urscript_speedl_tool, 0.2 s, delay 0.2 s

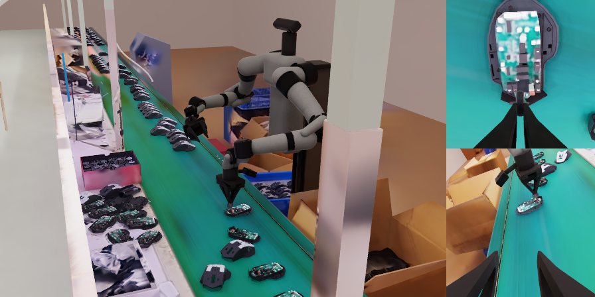R -88 648 1913, 43 27 -86, -88 35 -33, 37. L 27 781 1583, 0 100 0, 57 0 -82, 6. Camera 842, 0 34 94, 100 0 0

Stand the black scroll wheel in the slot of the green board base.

speedl(in_tool([0.000, 0.000, 0.000, 0.00, 0.00, 0.00]), a=5) # right
rq_move(147) # right
speedl(in_tool([-0.001, -0.007, -0.004, 0.00, 0.00, 0.00]), a=5) # left
rq_move(249) # left
